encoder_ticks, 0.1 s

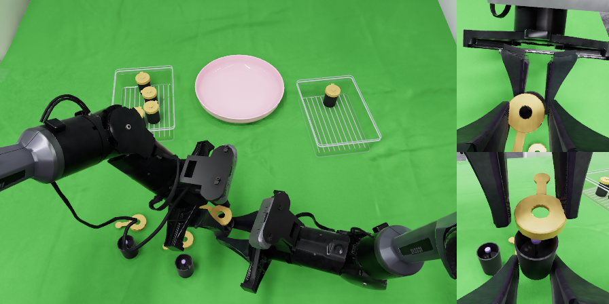R joints 28 113 -33 -47 -58 6, 274 -5 88, 30 88 -36, 95 -30 6, 27. L joints -30 103 -68 -41 49 94, 276 3 144, -2 -58 -82, -98 18 -10, 32. Camera 9 -25 688, 57 4 -82, 6 -100 0
2367,3336,1674,1509,1383,2116,27,1705,3218,1275,1584,2610,3115,32

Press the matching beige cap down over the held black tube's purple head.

2368,3337,1671,1507,1384,2120,13,1699,3219,1275,1577,2620,3119,18
